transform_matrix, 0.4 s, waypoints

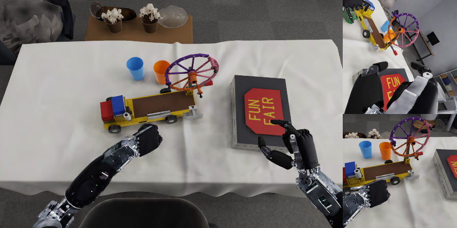R 321 -281 201, 77 61 -21, 51 -38 77, 47, tips 28 6 146, 17 75 142, 2 26 75, -14 30 76, -32 34 79. L 367 62 25, 53 8 -84, 17 -99 2, 69, tips -16 2 143, -7 93 137, 6 33 70, 22 35 69, 39 39 69. Camera 112 -23 772, 42 0 -91, -1 -100 0
right matrix: -0.385 0.514 0.767 0.321 0.699 -0.380 0.606 -0.281 0.603 0.769 -0.213 0.201; gripper: 0.047; thumb: 0.028 0.006 0.146; index: 0.017 0.075 0.142; middle: 0.002 0.026 0.075; ring: -0.014 0.030 0.076; little: -0.032 0.034 0.079
left matrix: 0.832 0.166 0.530 0.367 0.149 -0.986 0.076 0.062 0.535 0.016 -0.845 0.025; gripper: 0.069; thumb: -0.016 0.002 0.143; index: -0.007 0.093 0.137; middle: 0.006 0.033 0.070; ring: 0.022 0.035 0.069; little: 0.039 0.039 0.069

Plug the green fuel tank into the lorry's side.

right matrix: -0.385 0.514 0.767 0.321 0.699 -0.381 0.605 -0.281 0.603 0.769 -0.212 0.201; gripper: 0.050; index: 0.017 0.074 0.142
left matrix: 0.850 0.166 0.500 0.372 0.150 -0.986 0.073 0.064 0.505 0.013 -0.863 0.025; gripper: 0.023
